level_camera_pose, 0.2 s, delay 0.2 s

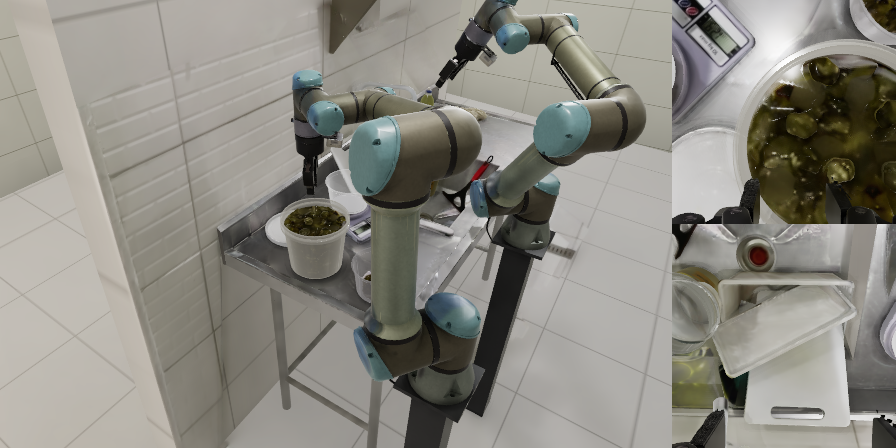R 345 532 1515, -38 88 28, -57 2 -82, 88. L -68 709 1166, 0 100 3, -8 3 -100, 43. Camera 951, 0 58 81, 100 0 0
R586633629462588528443502418088 L483677542500600503492503400043

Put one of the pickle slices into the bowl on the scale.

L473673530500600501492501400042
